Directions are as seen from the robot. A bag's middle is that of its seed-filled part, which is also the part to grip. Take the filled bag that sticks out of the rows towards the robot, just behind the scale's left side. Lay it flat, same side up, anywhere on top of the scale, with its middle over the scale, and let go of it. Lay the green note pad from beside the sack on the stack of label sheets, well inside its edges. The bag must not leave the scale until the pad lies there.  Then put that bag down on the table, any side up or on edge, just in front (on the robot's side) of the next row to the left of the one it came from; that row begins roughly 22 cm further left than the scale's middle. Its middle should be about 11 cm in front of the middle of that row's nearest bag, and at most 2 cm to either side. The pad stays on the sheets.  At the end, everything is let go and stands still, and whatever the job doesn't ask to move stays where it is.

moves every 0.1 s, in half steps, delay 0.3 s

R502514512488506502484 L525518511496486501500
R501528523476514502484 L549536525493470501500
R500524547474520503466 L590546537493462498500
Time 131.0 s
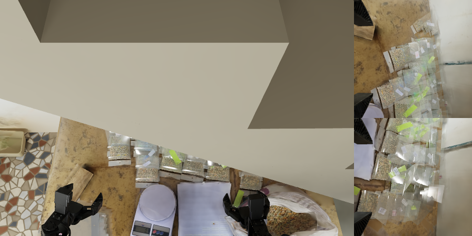C562 R563789329494559580600498509108e587772209 L422787332526557578595499470109e426778212

R499524558471520506473 L602556543490456498500
R505548547460522505461e579474621 L619562544486468496500
R507558546453524505473e660422619 L605574546480468501500e522512570
R519568529452522501473e665396605 L609588548470482501500e505510597
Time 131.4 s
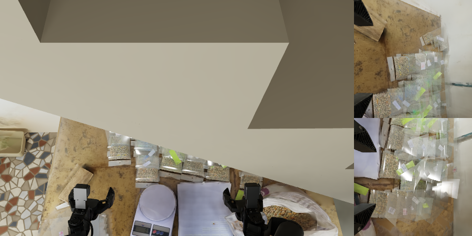C562 R563795332501571570600500500082e580778227 L430796337503561579600501495109e438781218

R527568517455522498485e616402594 L623600549463496499500e505508623
R528562508460520502491 L629606552457506499500e507502637
R525558505465520505500 L621602553457514499500e506492640
R525558502465522508500e514464551 L591576547470514499500e505486610
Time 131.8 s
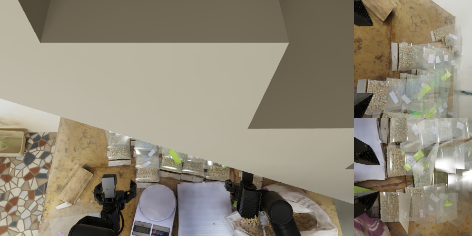C562 R563806339505589545598503482045e601768247 L447807344494569572600500508109e444783229

R527560498465522508500e507470549 L563554536479510499500
R528552500469520507500 L532528517487506500500
R522546498472518507500 L514506507
R511524501485510504500 Le478500502
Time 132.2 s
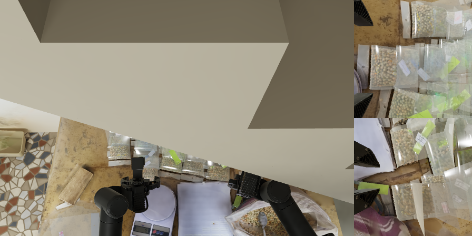C562 R567819339504598518594502467040e607758259 L467825353500585553600500501109e445782250

R503506503e505490509 Le479500499
Re508490504 L497502500
hold
hold
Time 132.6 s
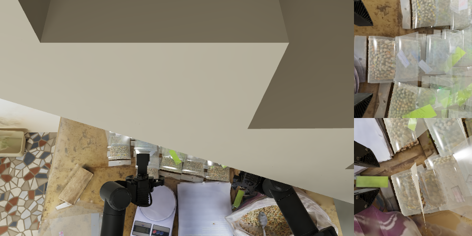C562 R571826338502600503591500458040e606756265 L471827354501587550600499499109e444781255

hold
hold
hold
hold
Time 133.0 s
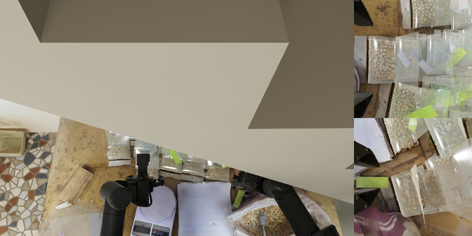C562 R571826338502600503591499458040e606755266 L471828354501587550600500499109e444781255

hold
R506526501 L500522513
R510552502 L502542527
R507554496 L499544524501502502500
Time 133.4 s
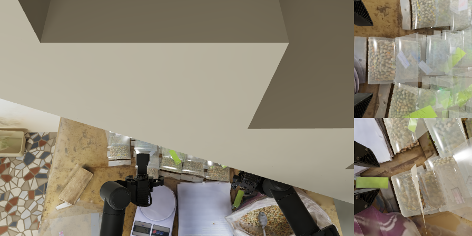C562 R571826338502600503591500458040e606755266 L470827354501587550600500499109e443781256

R501544494e504490507 L502536519e457490517
R499530496e509484508 L500530516e458488519
R509518498 L496528514
R506508501 L502518509
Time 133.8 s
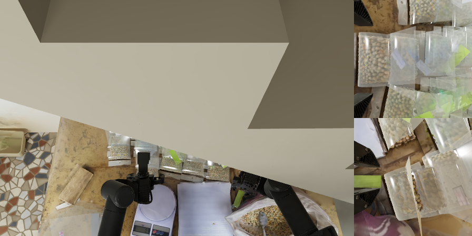C562 R572834339501600503590500457040e605756266 L471834359502586551600499499109e439780258

R503504500 L501512504
R500502500500500500460 L500504503500500500460e484494508
R500502500500500500460e505490503 L498502501500500500460e482494507
R502502499500500500472e505490503 L496502501500500503460
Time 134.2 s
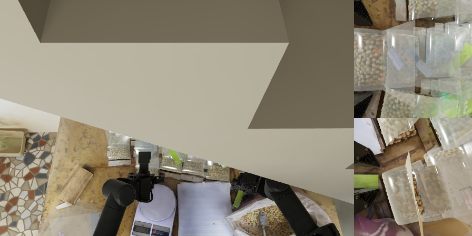C562 R572838339501600503591500458040e606754267 L471839361501586550600499499109e434778261

R502502499500500497476 L502502499498500501460
R502502499499500498476 L502502499500500500460
R497502497500500500476 L500502497500500500460
hold
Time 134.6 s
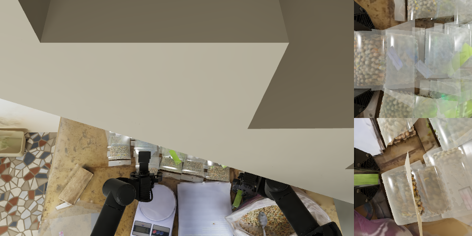C562 R573838339502600503590500457025e607753267 L471839362501586551600500499090e432778262

hold
hold
hold
R496480501 L501470502
